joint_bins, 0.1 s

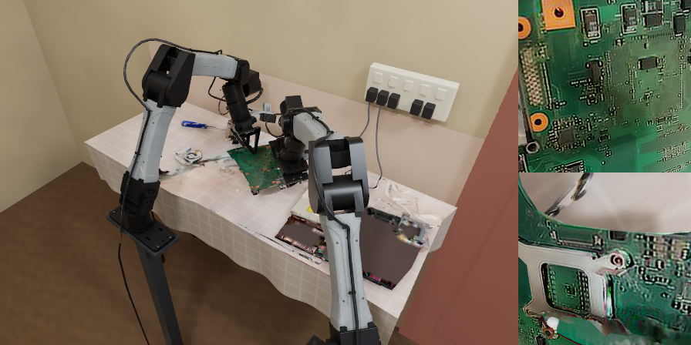R joints 49 132 117 -51 -5 79, 350 107 77, 19 34 -92, -45 -80 -40, 88. L joints 3 120 97 -73 25 35, 377 257 73, -9 -43 -90, -49 -77 42, 88. Camera -347 -379 783, 59 49 -64, 64 -77 0

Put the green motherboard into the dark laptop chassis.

127 127 125 128 127 126 228 126 126 125 131 129 124 229
